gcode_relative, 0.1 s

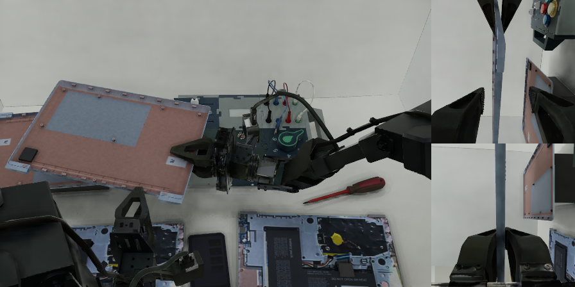R 374 54 202, 32 95 -3, 1 -3 -100, 2. L 274 127 195, 100 -8 -3, -3 0 -100, 49. Camera -106 23 827, 62 -4 -78, -7 -100 0

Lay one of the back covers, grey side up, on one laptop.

T1 G91 G1 X0.0 Y0.0 Z0.0 A0.0 B0.0 C0.0 S0.0
T2 G91 G1 X-8.9 Y1.0 Z7.8 A-3.2 B1.4 C0.4 S49.8
